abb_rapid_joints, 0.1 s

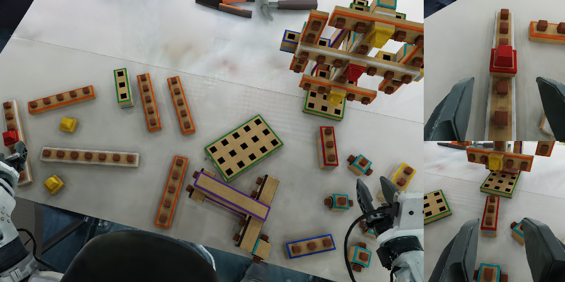R joints -33 -107 83 -15 96 -44 11, 296 -279 142, 90 29 -32, 30 -95 -1, 39. L joints 0 30 54 -16 -31 61 1, 216 453 56, 67 53 -52, 63 -78 1, 55. Camera 90 -33 687, 37 9 -92, 24 -97 0
T_ROB_R: MoveAbsJ [-33.1,-107.3,82.8,-15.2,95.6,-43.6,11.5], vmax, fine, tool0;
T_ROB_R: g_MoveTo 39.3;
T_ROB_L: MoveAbsJ [0.0,29.9,53.9,-16.1,-31.0,61.4,0.7], vmax, fine, tool0;
T_ROB_L: g_MoveTo 55.4;

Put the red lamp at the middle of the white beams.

T_ROB_R: g_MoveTo 39.1;
T_ROB_L: MoveAbsJ [0.4,29.8,53.0,-16.9,-31.2,61.3,0.7], vmax, fine, tool0;
T_ROB_L: g_MoveTo 55.8;
